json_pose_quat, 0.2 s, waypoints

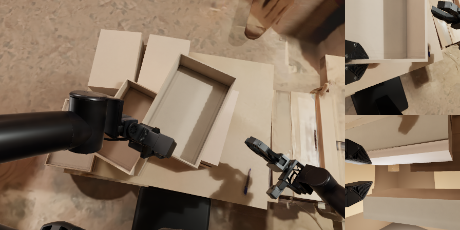R 415 -237 247, 51 86 0, 0 0 100, 31. L 295 90 372, -10 -44 -89, -96 28 -3, 6. Camera 215 49 1096, 28 5 -96, 18 -98 0
{"right": {"position": [0.415, -0.237, 0.247], "rotation": [0.186, 0.185, 0.681, 0.684], "gripper": 0.031}, "left": {"position": [0.295, 0.090, 0.372], "rotation": [0.174, 0.582, -0.779, 0.151], "gripper": 0.006}}

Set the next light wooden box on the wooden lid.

{"right": {"position": [0.415, -0.237, 0.248], "rotation": [0.183, 0.185, 0.682, 0.683]}, "left": {"position": [0.270, 0.039, 0.339], "rotation": [0.193, 0.580, -0.778, 0.144], "gripper": 0.000}}
